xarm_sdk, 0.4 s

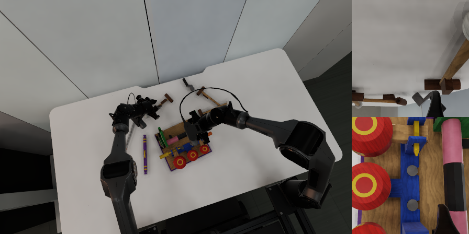R 358 -5 100, 10 46 -88, 98 11 17, 45. L 551 94 45, 26 -64 -72, 92 39 -1, 30. Camera 197 119 916, 29 -10 -95, -33 -94 0
right.set_servo_cartesian([358.4, -5.1, 100.5, 169.1, -26.2, 101.4])
right.set_gripper_position(381)
left.set_servo_cartesian([550.9, 94.0, 44.9, -179.4, 43.7, 113.1])
left.set_gripper_position(258)

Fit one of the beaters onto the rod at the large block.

right.set_servo_cartesian([358.5, -4.8, 100.5, 169.1, -26.2, 101.4])
right.set_gripper_position(383)
left.set_servo_cartesian([552.9, 89.6, 42.6, -179.7, 43.7, 112.9])
left.set_gripper_position(264)
